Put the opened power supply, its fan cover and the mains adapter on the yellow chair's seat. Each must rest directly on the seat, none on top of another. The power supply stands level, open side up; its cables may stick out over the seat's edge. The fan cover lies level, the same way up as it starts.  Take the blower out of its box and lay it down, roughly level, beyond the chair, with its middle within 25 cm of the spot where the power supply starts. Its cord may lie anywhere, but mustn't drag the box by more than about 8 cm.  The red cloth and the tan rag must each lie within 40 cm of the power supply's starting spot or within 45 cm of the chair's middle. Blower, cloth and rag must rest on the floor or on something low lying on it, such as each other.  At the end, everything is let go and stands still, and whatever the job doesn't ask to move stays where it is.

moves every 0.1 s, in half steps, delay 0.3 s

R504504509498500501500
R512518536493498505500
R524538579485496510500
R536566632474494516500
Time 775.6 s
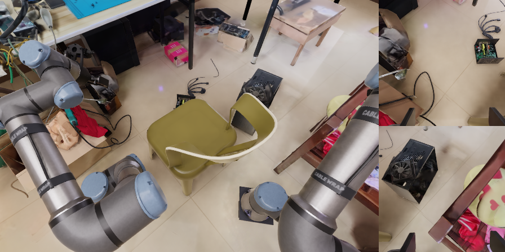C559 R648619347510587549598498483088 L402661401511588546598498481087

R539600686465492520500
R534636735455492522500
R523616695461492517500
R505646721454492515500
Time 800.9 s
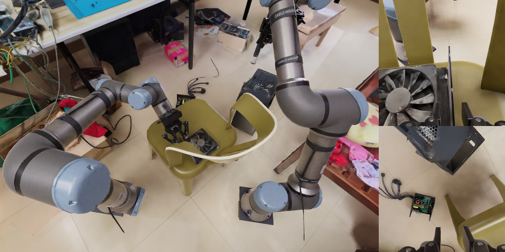C559 R584649450471596497512500401030 L494707348545564438416506446036

hold
hold
hold
hold
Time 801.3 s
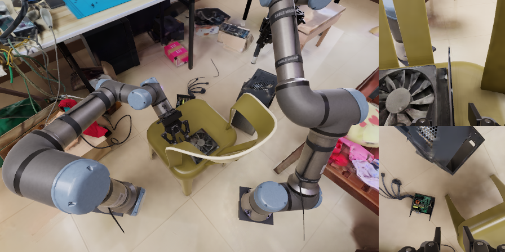C559 R584649450471596497512500401030 L494707348545564438416506446044

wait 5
L498500507503498501500
L491498533504492509500
L479496572508482521500
L463490617513472534500
L445484663517458545500
L427476701521446556500
L409468732525434561500
L424472688520446548500
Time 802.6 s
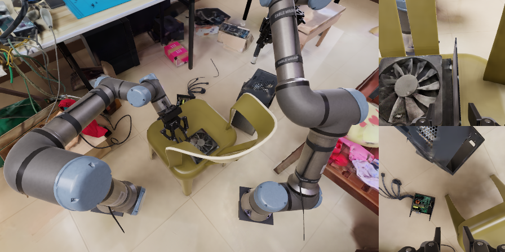C559 R584649450471596497512500401030 L492706355544569443420502441044

L412464696523440549500
L403456700524434546500
L391448709527428548500
L387444704526426546500
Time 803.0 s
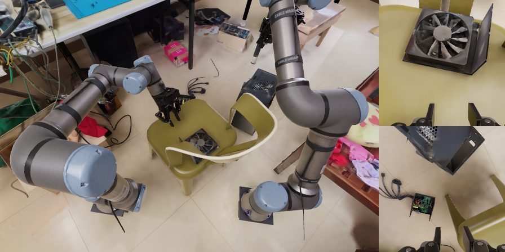C559 R584649450471596497512500401030 L483703379538583459436492424044

L397444679523432538500
L417454637520446529500
L444468590513464518500
L466480552508478510500
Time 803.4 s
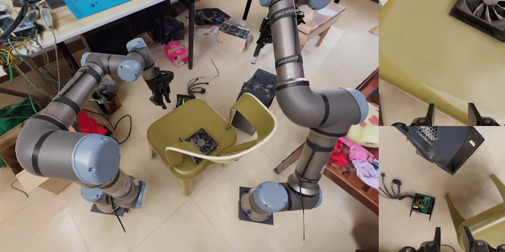C559 R584649450471596497512500401030 L471698403530593478462490408044

L482490526504490505500
L490496512
L496498506
L497500503
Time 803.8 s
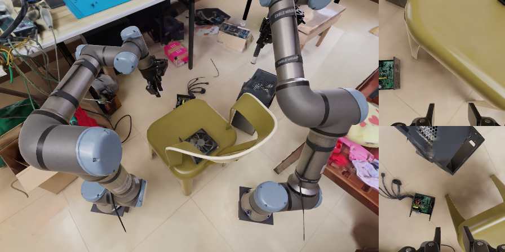C559 R584649450471596497512500401030 L463693416524596489479493402044

hold
L501502508
L505510530501500502500
L513522561500500506500
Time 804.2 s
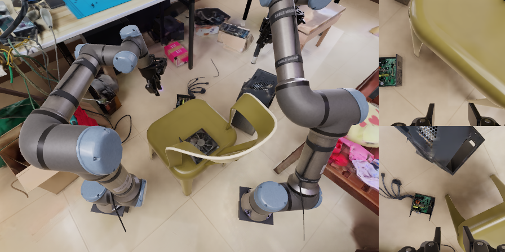C559 R584649450471596497512500401030 L462693417523597489481494402044

L523538600502500510500
L536560638501500515500
L549586674503500518500
L564616700503500520500
L578648721506500521500
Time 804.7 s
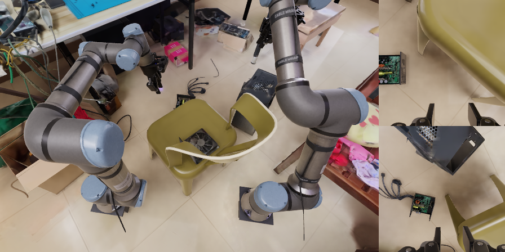C559 R584649450471596497512500401030 L463695424521597490481494402044

L566624672505500518500
L575648675505500518500
L586674673507500519500
L570644634506500515500
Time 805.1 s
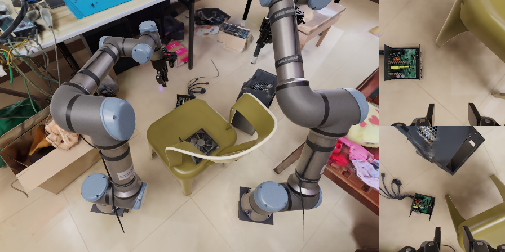C559 R584649450471596497512500401030 L469707447513599491482494402044

L582674640506500517500
L588696635507500519500
L572662605506500515500
L580684602508500514500
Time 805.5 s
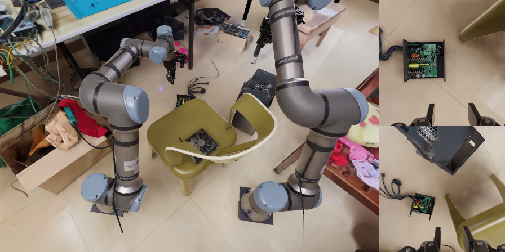C559 R584649450471596497512500401030 L478725467506600494483495402044

L582696591508500514500
L583706584508500516500
L581704572508500514500
L570680555507500512500
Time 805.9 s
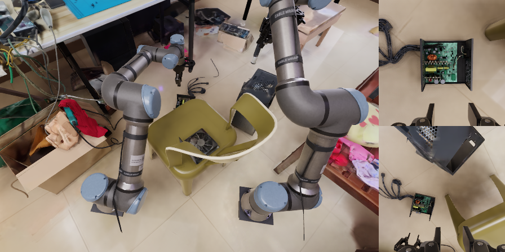C559 R584649450471596497512500401030 L487746482499600497483496401044

L553638538505500509500
L536592521504500505500
L523554508
L514528503
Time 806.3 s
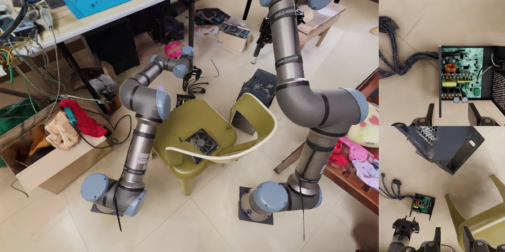C559 R584649450471596497512500401030 L496769491493600500484499401044

L508514499
L506508498
L506504498
L505502496
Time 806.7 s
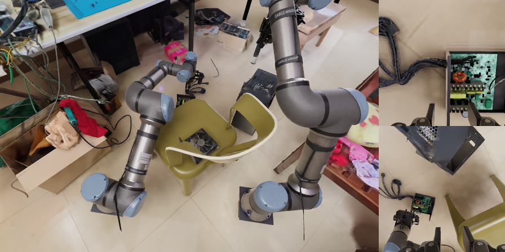C559 R584649450471596497512500401030 L499778493492600501484500401044

L503502497
hold
hold
hold
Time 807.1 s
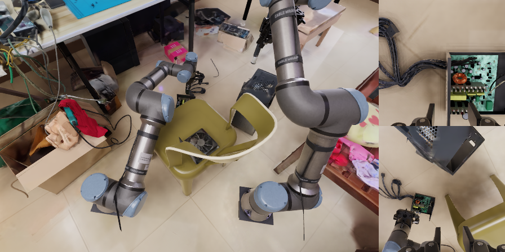C559 R584649450471596497512500401030 L500778493492600501484500401044

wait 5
L499496503
L495538504
L487614505
L482654503
L483644500
L486606497
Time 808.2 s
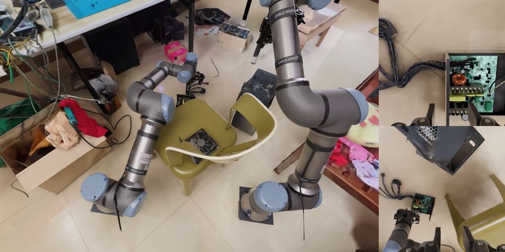C559 R584649450471596497512500401030 L500779493492600501484500401044

L490564497
L495536498
L497520497
L497512499
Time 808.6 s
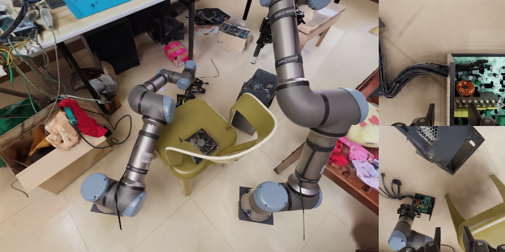C559 R584649450471596497512500401030 L498795493492600502484500401044

L497508499
L499504498
hold
hold
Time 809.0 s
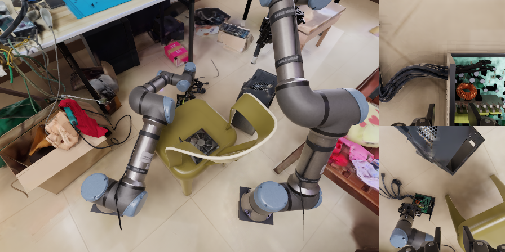C559 R584649450471596497512500401030 L498798493492600501484500401044

L500498500500500500460
L500498500500500500460
L500496500500500500460
hold
